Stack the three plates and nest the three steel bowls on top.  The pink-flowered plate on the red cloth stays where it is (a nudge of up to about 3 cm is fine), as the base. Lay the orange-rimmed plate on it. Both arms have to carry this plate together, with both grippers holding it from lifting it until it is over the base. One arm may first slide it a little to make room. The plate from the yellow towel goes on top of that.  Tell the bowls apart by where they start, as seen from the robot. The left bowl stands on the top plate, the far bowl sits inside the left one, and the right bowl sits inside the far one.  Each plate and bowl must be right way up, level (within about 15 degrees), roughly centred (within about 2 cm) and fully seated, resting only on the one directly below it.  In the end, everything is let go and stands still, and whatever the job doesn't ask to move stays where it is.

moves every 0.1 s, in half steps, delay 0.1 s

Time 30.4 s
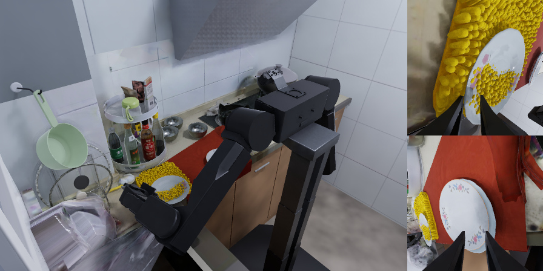C535 R540703526430572505571567522026e637699504 L447717446538573557543432559021e474649363

R456510533505498491500 L513516500
R449506533506496492500 L510512498500498497479
R445506537508496491500 L501506496498498499479
R429500550509496492500 L501504496498498499491
R449500538507498495500 L501506493498498499491
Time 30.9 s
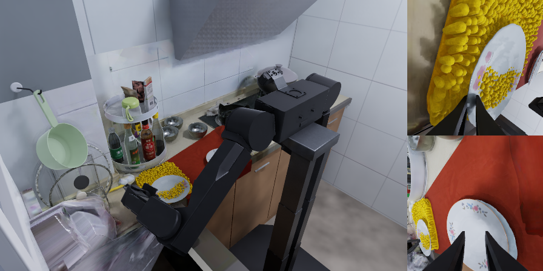C535 R527702533433574506572563528026e622699517 L449718447539572557542431559010e475650363

R453506536508498491500 L501506493498498499491
R445508540510496488500 L501506493
R426500553513494490500 L500506494
R449500541511496493500 L500506494
R456510536508498491500 L501506493
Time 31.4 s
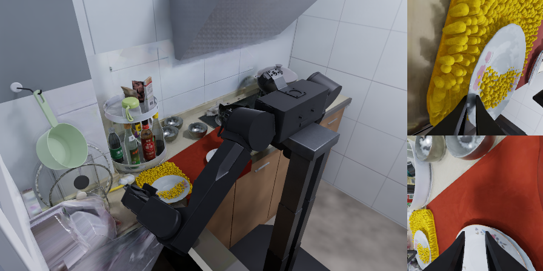C535 R514701541436576509573558535026e608696528 L449718447539572557542431558010e475650363

R446510538509496489500 L501506493
R428500551512494489500 L501506493
R449500541509496492500 L500506494
R455508541508498491500 L500498494504498495491
R448512540508496491500 L501488496509500492491
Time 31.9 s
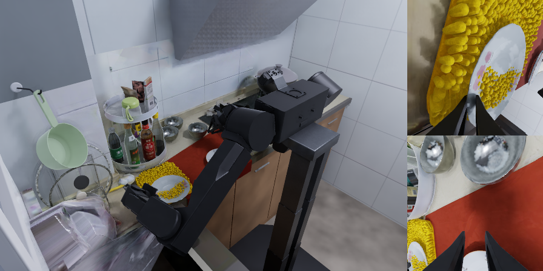C535 R503701548439579510574552542026e597691535 L449717447540571558542429557009e475650363

R430504548511496491500 L501486493511498491491
R451498539508498491500e452466535 L499498489505496491493
R455508538506498490500e457466532 L503500487506496490494
R448510545509496489500 L506494492512496486495
R436508553512496489500 L508492494514496486500
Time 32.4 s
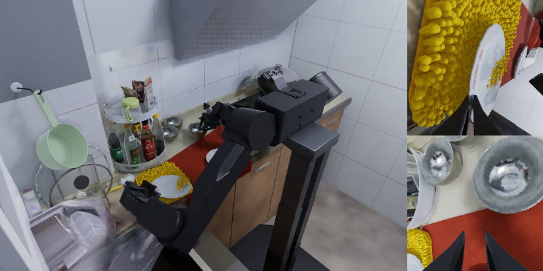C535 R489701555442581512574546549026e586685541 L451711449545561565537420548004e476651363

R452502541509498492500 L505500491508496491500e505502497
R456508539505500491500 L507500495506496490500e505502497
R450514544506498490500 L510490501512498486500
R436508553509498489500 L515486504516498487500
R455502541508500491500 L510496503511496491498
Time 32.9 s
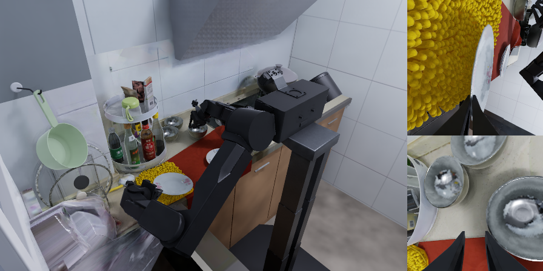C535 R475701563444582515573540556026e574678544 L454707451550548572529412539002e477653363

R462510541506500490500 L507496501509496492498
R461516540508498491500 L506490502509498492498
R458512543508500491500 L506490502509498492498
R465506536506500492500 L506492502509498492498
R477508533505500491500 L502494501507498495498e517520499
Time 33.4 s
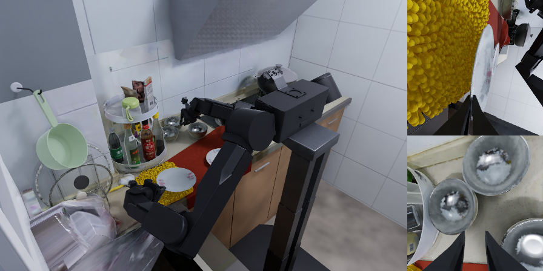C535 R464701569447583517572534560026e563669545 L457705453553539575523408532002e479656363

R484508528504500493500 Le514516499
R487506528505502494500 L496500499
R488504524504502495500 L495500496
R489502522502502494500e481466513 L494500495
R491500523502502494500e483466514 L494500495
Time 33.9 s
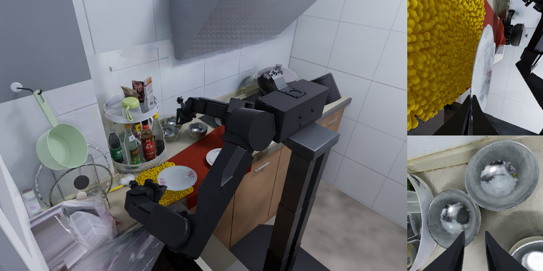C535 R460703571448584516572533561026e559664546 L457705453553538576521407531002e481658363

R493498530508500494500 L494500495
R492500528507502495500 L494500495
R497504519504502495500 L494500495
R500500516 L497500495
R504498517 L498502496
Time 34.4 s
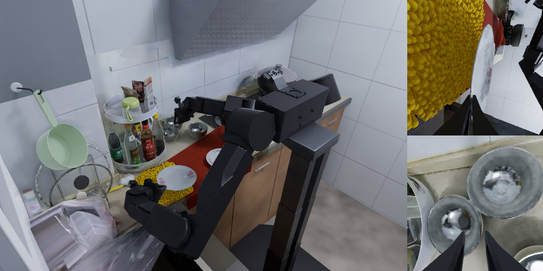C535 R458703573449584518572531562026e556660546 L456705453553538576522407531002e481658363

R504498517 L500502497
R504496517
R504496517 L500502497
R504496517 L500502497
R504496517 L500502497
R504496517
R503498515
R504500511
R505502507
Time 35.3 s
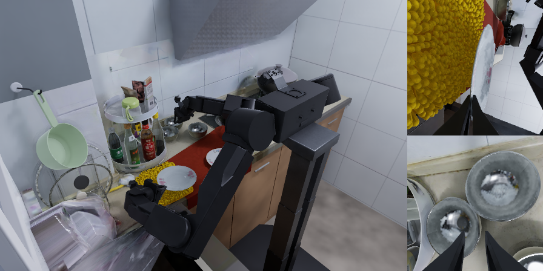C535 R458702575450584519573529562026e555660547 L457705453553538576522407531002e481658363

R503502505
R503502505
R503502505
R503502505
R503502505
R503502505
R503502505
R503502505
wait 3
R497514500 L517496514
R494528500 L534494531
R496538499 L559486548503506500498
R492536491 L576478562507510501498
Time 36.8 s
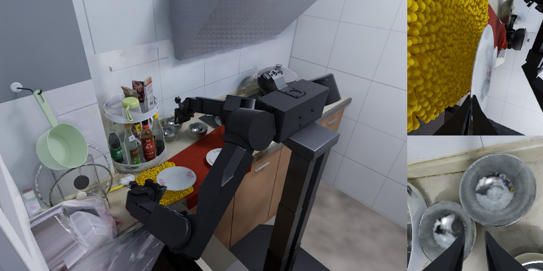C535 R458707577450584521573528563026e555659546 L460705457550540577522409534002e482659363

R489530488 L582482564506512500498e518536513
R492518491 L559482545507510498498e517534511
R495512493 L554476551511506499498
R492508494 L553476558507506501498
R491510492 L571474568509510502498
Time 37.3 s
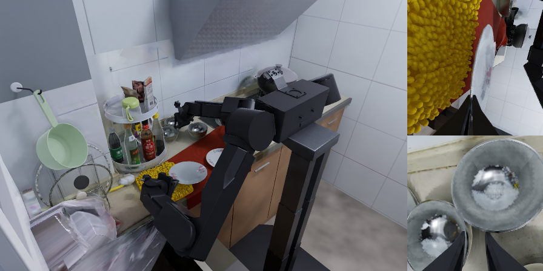C535 R457712577451585521573527563026e553659545 L470706465552541575522409535002e485664364

R492508491e492488501 L558476555510510501498
R494508492e492486501 L557478551507508501498e513538524
R497506503 L556482558506506502498e511542530
R500512503 L571472574513508500498
R501512498 L558472555510510501498
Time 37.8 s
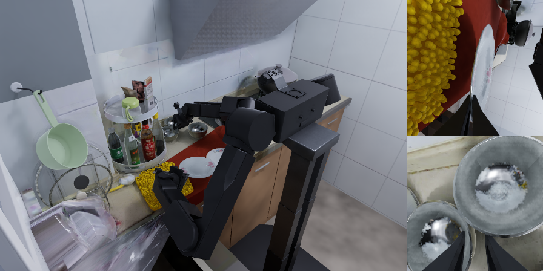C535 R456714577450584520573529562026e552657545 L482706476553541574523409534002e487671369

R497508495 L555476549507508501498
R492506491 L557482556507506501498
R495506490 L572478569510510501498
R495504490 L558476552510510501498
R495502490497500500474 L555478549510508501498
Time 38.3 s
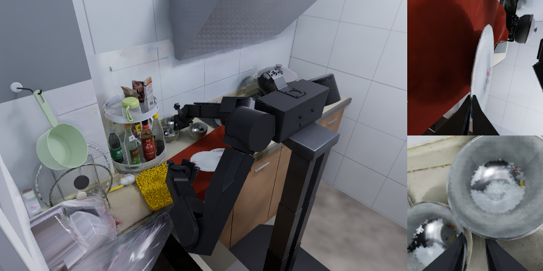C535 R456715577451585520573528562026e551657545 L494706486556540572524408532002e488678376

R495502490497500500474 L556486555506506502498
R495500490499500502488 L572484567508508499498
R493498489499500502494 L559474551511508499498
R493498489499498502495e496490505 L551484546508508499498
R493500489499498502495e496488505 L551498548506506502498
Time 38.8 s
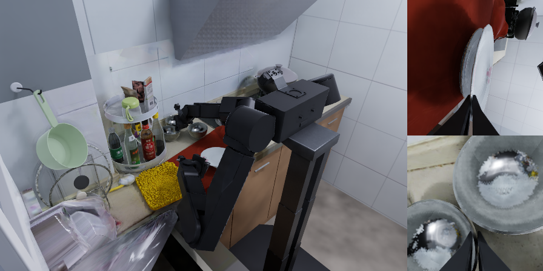C535 R456716576450585518573530561006e551656545 L503708495556541572526409532002e490684384

L546508545508506499498e522536542
R502496504 L532522530505504497498e525528529
R502488504 L511522515
R505480504 L506512505
R506466500 L510496506
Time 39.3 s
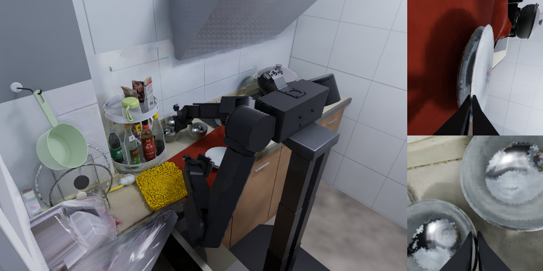C535 R456715575451585519573528562006e551655545 L508712500557540572526408530002e493688389

R505458497 L510492506
R501472493 L510492506
R503480490 L510492506
R511486491 L510492506
R514486493 L510492506
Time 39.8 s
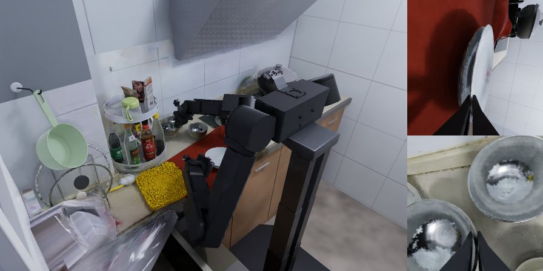C535 R456706575450584520573529562006e553655548 L508712500557540572526408530002e493688389

R515496492 L510492506
R512502489e515504510 L508492506
R512504486e513502509 L505492507
R512498492 L503492505
R511490493 L502492504
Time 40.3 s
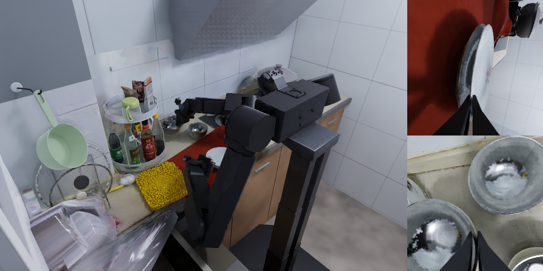C535 R459705574450585520573528562006e556655550 L509713500558539571526408530002e493689389

R508496494 L502492504
R504500493 L502492504
R504506495 L502492504
R504506495 L502492504
R504506495 L502492504
R504506495 L502492504
R505508494 L502492504
R504506495 L502494504
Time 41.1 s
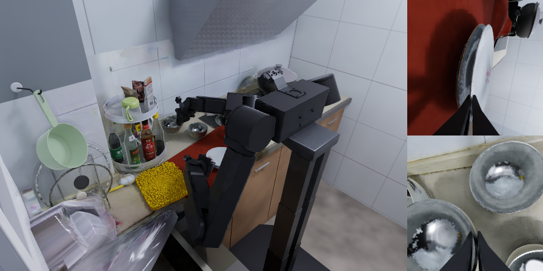C535 R459703574450584520573529562006e557655551 L509712500558539571526408529002e493689389

R505508497 L500496503
R507510498
R507510498
R507510498
R505510497
R504508498
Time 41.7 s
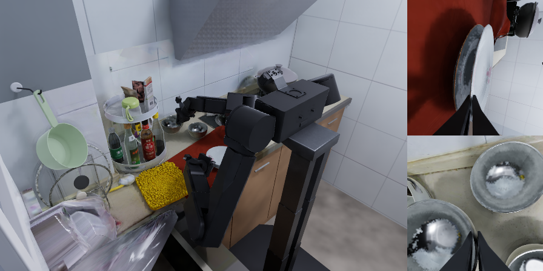C535 R459703574450584520573529563006e558656552 L509712501558539572526408529002e493689389

hold
hold
hold
R519496487501498498495 L505504504497500503498
R539492473501496498495 L510510506496500505498
R552488460503490500495 L510504506491502508514
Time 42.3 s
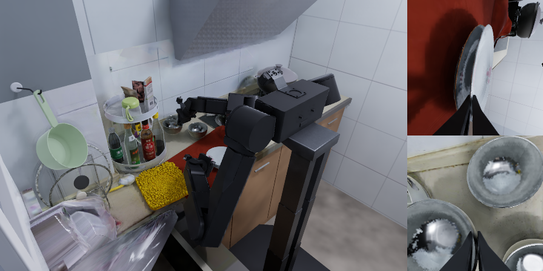C535 R464703572451585520573527562006e561658553 L510713501557541571528409530002e493689390

R554486452504488501495 L507498504487502510507
R553478448506488502495 L502490504488502514505
R528482461503490503495 L500498497492500509500
R529486459503488503495 L500502494489502509509
R543488458503490500495 L496508492481500513509
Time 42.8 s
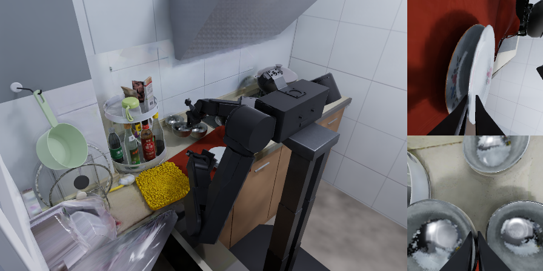C535 R475701564451585519569525568006e573663557 L511712503554552567534414539012e490689394

R560492451504488498495 L495500496480500517506
R541496464503492500495 L497496495488502514500
R537490460503490500495 L496498492490502512509
R546488455503490500495 L490508487483500514509
R560492451504488498495e546518505 L489502488481502516505
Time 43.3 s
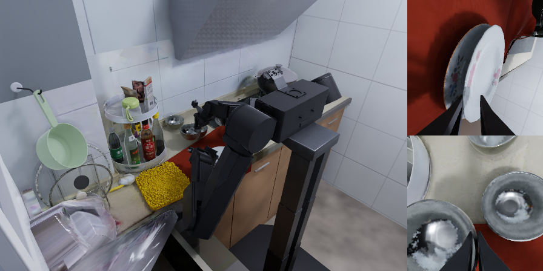C535 R488699555452585519565521573006e582665559 L512711503548565559543424549025e486688399

R541498464503492500495e533518499 L489500491487502512500
R539498457500490500495 L483500480495500506500
R549494455501490498495 L473504467
R561496452504488498495 L465506457493498502500
R541500464503490500495 L476510464493498499500
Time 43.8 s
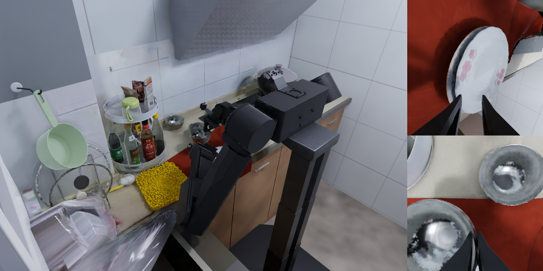C535 R501699547452586519561517578006e590667561 L509708501545569557548428550025e481685400

R539498460501490498495 L479502463493498499500
R551496459503492500495 L478490458494498498500
R563500451504488498495 L468482452494496500500
R545504462500492497495 L474494462493496502500
R541502461501492498495 L474484460494498500500
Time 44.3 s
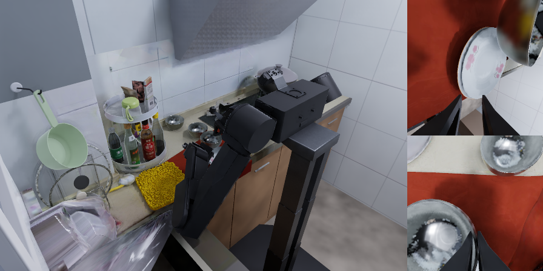C535 R513699538453587517556514582006e597667562 L504703495544569557548428550025e479681394

R546500461503492500495 L469470453494498498500
R564508449503488497495 L454458446493496502500e488464453
R543508465500492497495 L470478461493496502500e496478468
R526510472498494499495 L476480466
R517512483500496500495 L476480461493498499500
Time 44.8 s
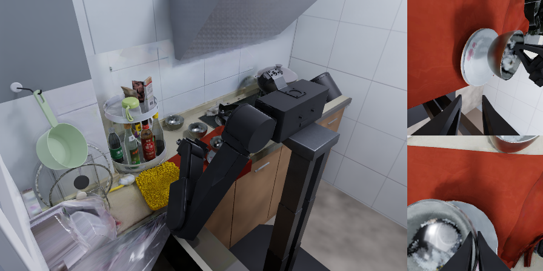C535 R522700531453586518552511585006e602667562 L500693489546569556547428550025e476676389

R521518481 L468476457494496500500
R520516486500496497495 L472480465496496502500
R512508489 L481488470494498500500
R508512494 L484494473493498499500
R504516495 L482496474493496499500
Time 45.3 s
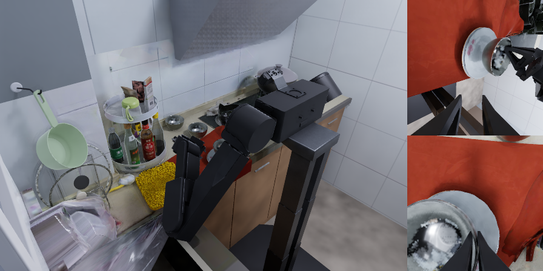C535 R526703529453586517550511586006e604669561 L495686484545569556548428550025e474672384

R504518495 L483498477494496500500e488470477
R503518500 L487500478494498500500e487468476
R503516503 L484502476492498501500
R503520503 L487500481494498498500
R503518505 L485498484
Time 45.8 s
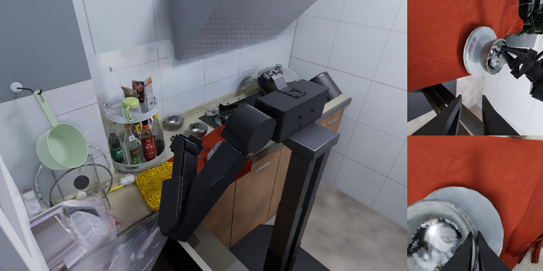C535 R526706527452586516549511587006e606671560 L494683481545569556548428551025e472668382

R500514506 L486504486494496500500
R500508506 L490508487494498500500
R499506507 L492508488
R500504506 L490510487494498500500
R499504507 L490510487494498500500
R499504507 L492510488494496500500
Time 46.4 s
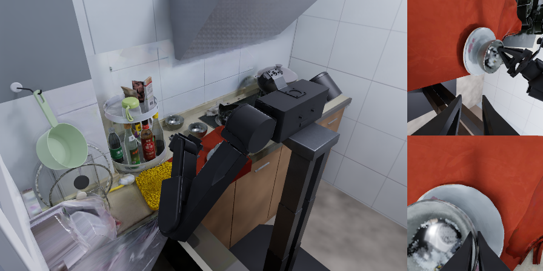C535 R527707527452586516549511587006e606671560 L493682481545570556548428550025e472667382

R500504506 L492510488493496499500
R499504507 L492510488494498498500
R499504507 L491510489
R499504507 L489512488494496500500
R499504507 L489512488493496499500
